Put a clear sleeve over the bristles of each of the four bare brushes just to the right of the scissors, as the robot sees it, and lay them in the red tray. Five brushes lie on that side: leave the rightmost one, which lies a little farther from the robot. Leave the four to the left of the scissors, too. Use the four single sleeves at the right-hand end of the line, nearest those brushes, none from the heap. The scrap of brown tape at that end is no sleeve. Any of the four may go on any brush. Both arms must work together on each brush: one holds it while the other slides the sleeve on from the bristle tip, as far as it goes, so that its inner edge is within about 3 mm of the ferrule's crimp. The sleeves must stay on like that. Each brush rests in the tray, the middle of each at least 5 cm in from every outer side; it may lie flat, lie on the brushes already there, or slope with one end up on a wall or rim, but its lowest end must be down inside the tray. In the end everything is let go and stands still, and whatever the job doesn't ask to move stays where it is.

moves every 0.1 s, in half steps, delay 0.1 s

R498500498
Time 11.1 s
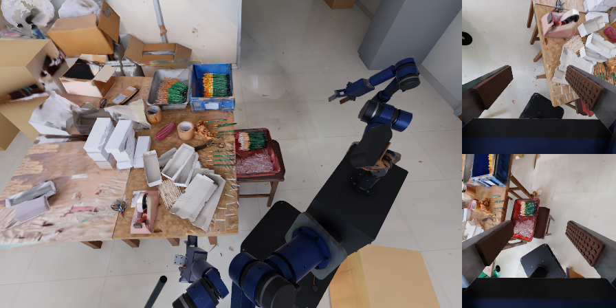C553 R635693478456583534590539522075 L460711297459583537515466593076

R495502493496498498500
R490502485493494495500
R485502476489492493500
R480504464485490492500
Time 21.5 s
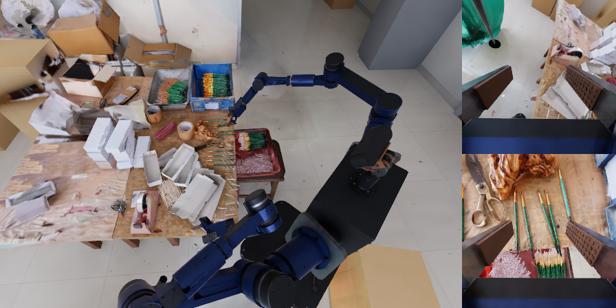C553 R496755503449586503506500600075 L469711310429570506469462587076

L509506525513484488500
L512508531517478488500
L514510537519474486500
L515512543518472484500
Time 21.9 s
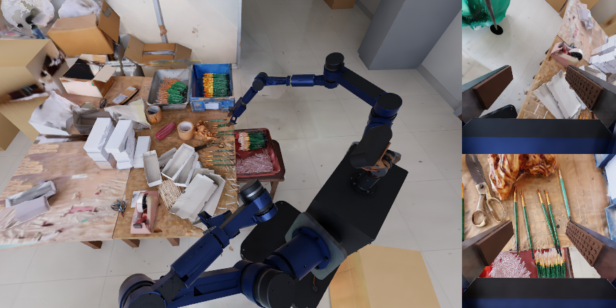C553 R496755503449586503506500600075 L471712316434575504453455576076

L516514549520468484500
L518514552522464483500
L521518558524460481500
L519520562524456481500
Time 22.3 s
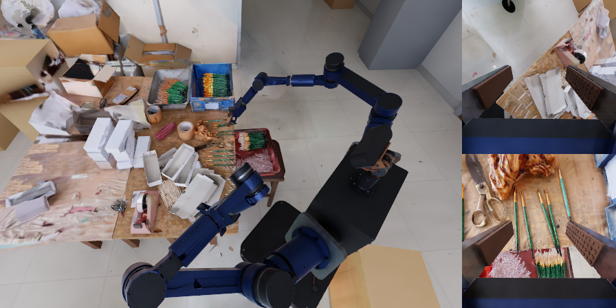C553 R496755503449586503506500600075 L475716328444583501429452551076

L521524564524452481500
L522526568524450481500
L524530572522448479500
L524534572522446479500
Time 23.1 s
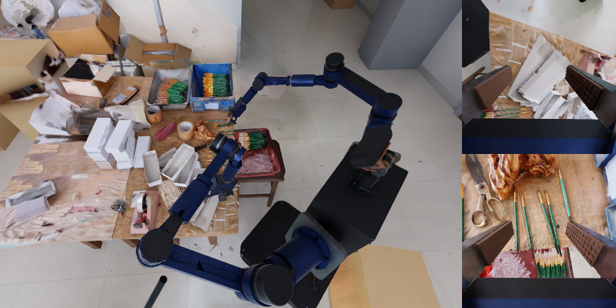C553 R496755503449586503506500600075 L483729359471596497412472463076

L522544572514440484500
L522544566512442485500
L520546566511442487500
L517544562509446487500
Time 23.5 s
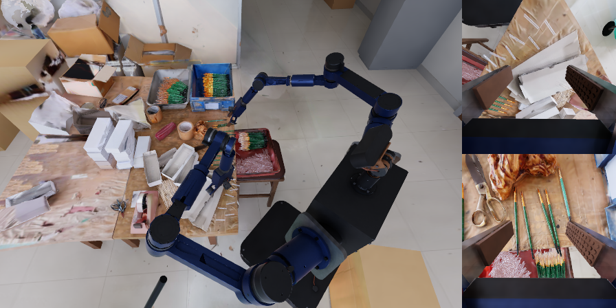C553 R496755503449586503506500600075 L487738374483599497436487424076

L519546558509448487500
L516542553507450489500
L516540549505454491500
L513538543503458492500
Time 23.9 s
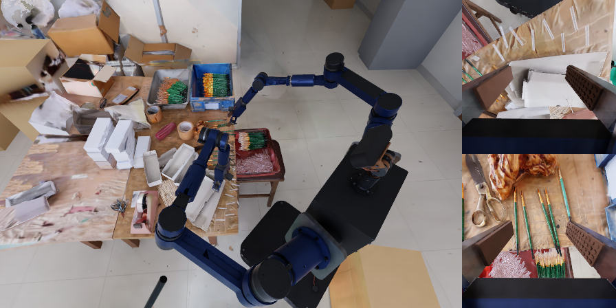C553 R496755503449586503506500600075 L490748387493600499473497404076

L512534537503462492500
L510530533503466494500
L509528527501472494500
L508522519502478496500
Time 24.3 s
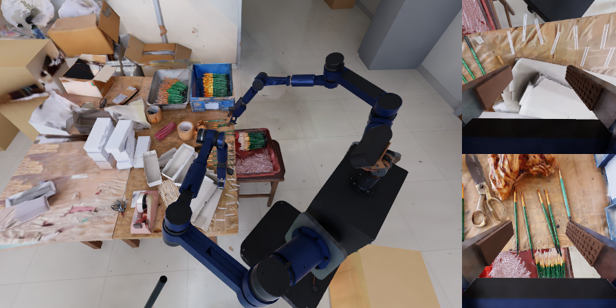C553 R496755503449586503506500600075 L491753393498600500495499400076

L506516513502484498500
L503510510500492498500
L502504504
hold
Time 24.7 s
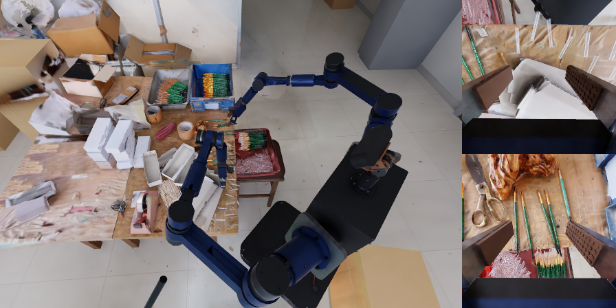C553 R496755503449586503506500600075 L492755396500600500503500400076

hold
hold
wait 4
R495504491500498500460 L505504507500500500460
R490510483500496500460 L510510515500502500460
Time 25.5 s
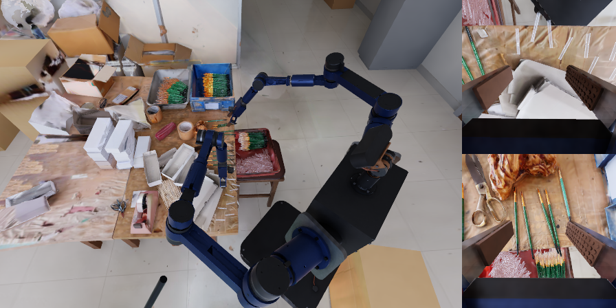C553 R496755502449586503506500600066 L492756396500600500503500400066

R485514478500496500460 L512512515500504500460
R485514478500496500468 L512512515500504500468
R487514477500496500485 L510514517500504500485
R488514479500498500495 L510514517500504500495
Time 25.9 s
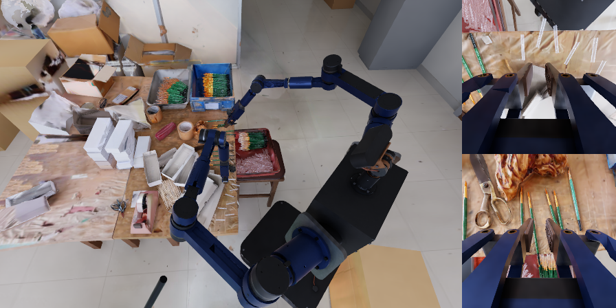C553 R493758498449586502503500600014 L495759400500600500500500400014

R490508487 L509508511
R490508487500498500500 L509508509
R490508485500496500500 L507508511500502500500
R490508483 L507508511
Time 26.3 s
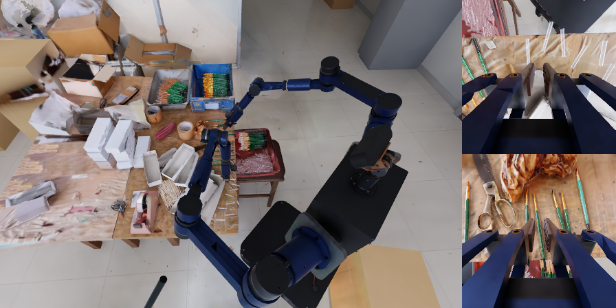C553 R491759495449586501501499600014 L497760402500600500499500400014

R490508485 L507508511500504500500
R492508487500498500500 L507508509
R495506489498496500500 L507506507
R495506489 L507506507
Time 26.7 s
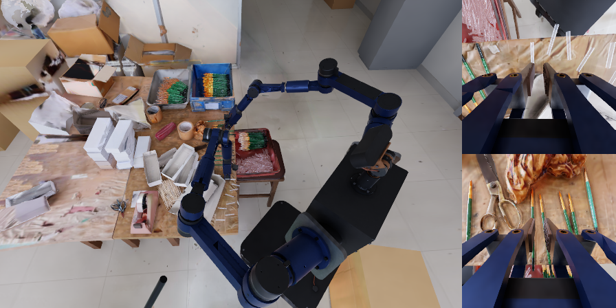C553 R489761492449586499499500600014 L498762404500600500497500400014

R495506491 L505506507
R495506491 L505504507500502500500
R495504493 L505504506
R495504493500498498500 L504504504
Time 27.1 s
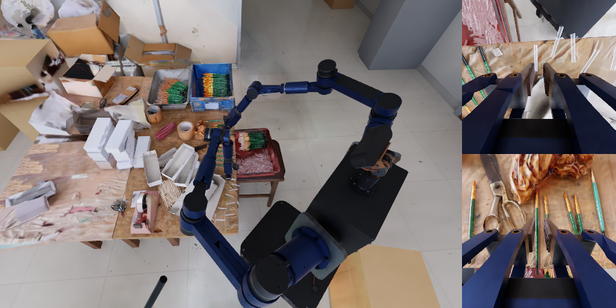C553 R488762490450586499498500600014 L499763406500600500496500400014

R495504494 L504504504
R495502494 L502504504
R497502494 L502502504500502500500
R498502496
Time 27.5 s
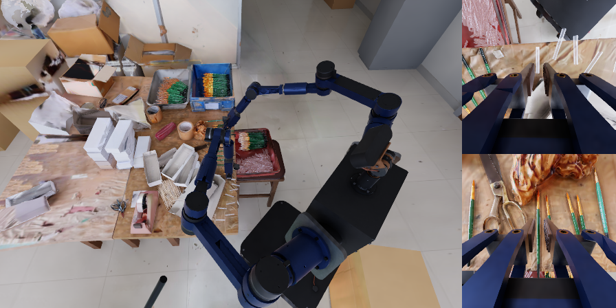C553 R487763489450587499498500600014 L500764406500600500496500400014

R498502498 L500502502
R500504498 L500506500
R500504500 L500506500
R498504500 L500504500
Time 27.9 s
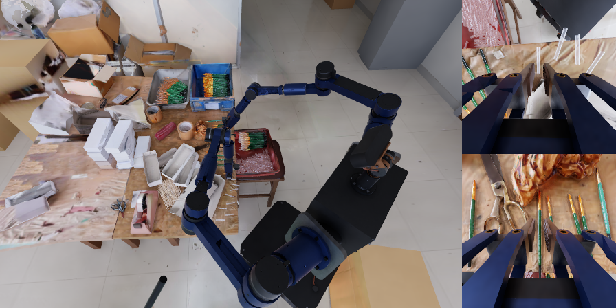C553 R487763489450587499498500600014 L500764407500600500496500400014

R498506500 L500504500
R498506498 L500504500
R498504498 L502504500
R498504500 L502504500
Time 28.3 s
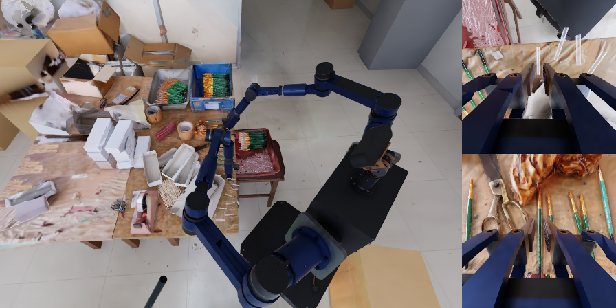C553 R486764489450587499498500600014 L500765407500600500495500400014

R498504500 L500504500
R500504498 L500506500
R500504498 L500504500
hold
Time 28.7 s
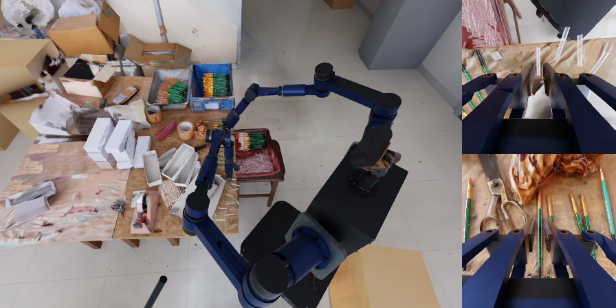C553 R486765489450587499498500600014 L500766407500600500495500400014

hold
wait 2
R498502500 L498502500
R498504500 L498504502
hold
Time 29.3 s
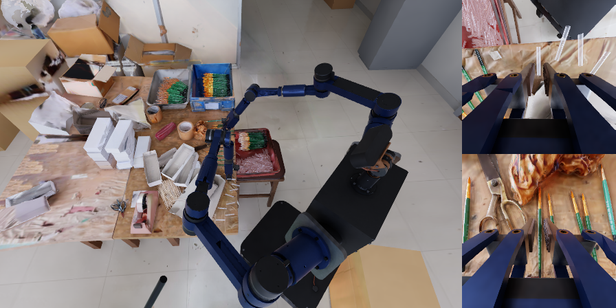C553 R486765489450587499498500600014 L499766407500600500496500400014

R498504500 L500504500
R498504500 L498504500
R498504500 L498504500
R498504502 L500504500
